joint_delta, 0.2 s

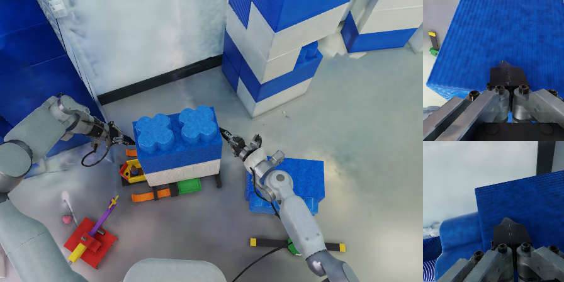R joints -43 55 -7 81 131 -19 -2, 628 -76 342, 72 67 -16, -17 -4 -98, 0. L joints 137 53 -52 -62 90 10 -58, 557 227 342, 2 -64 -77, 96 24 -17, 0. Camera 52 -42 1570, 40 0 -92, 4 -100 2

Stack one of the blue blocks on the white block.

R499508492487492491486500 L515505493508495508505500
